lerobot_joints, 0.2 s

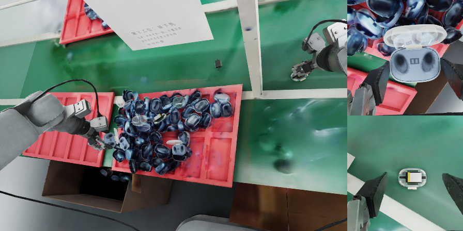R joints 55 58 -130 62 115 -24 -28, 700 -312 96, 40 23 -89, 50 -87 0, 70. L joints 91 69 -23 -100 -86 19 51, 400 353 158, -11 2 -99, -87 -48 8, 61. Camera 304 -200 861, 25 38 -89, 11 -93 -36
{"right_j1.pos": 54.8, "right_j2.pos": 57.8, "right_j3.pos": -130.5, "right_j4.pos": 62.1, "right_j5.pos": 114.7, "right_j6.pos": -24.3, "right_j7.pos": -28.4, "right_grip.pos": 70, "left_j1.pos": 91.2, "left_j2.pos": 69.5, "left_j3.pos": -23.1, "left_j4.pos": -100.1, "left_j5.pos": -86.4, "left_j6.pos": 19.1, "left_j7.pos": 51.1, "left_grip.pos": 61}

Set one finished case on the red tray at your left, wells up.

{"right_j1.pos": 54.8, "right_j2.pos": 57.8, "right_j3.pos": -130.5, "right_j4.pos": 62.1, "right_j5.pos": 114.7, "right_j6.pos": -24.3, "right_j7.pos": -28.4, "right_grip.pos": 70, "left_j1.pos": 90.9, "left_j2.pos": 68.7, "left_j3.pos": -21.9, "left_j4.pos": -99.3, "left_j5.pos": -85.4, "left_j6.pos": 18.2, "left_j7.pos": 51.9, "left_grip.pos": 46}
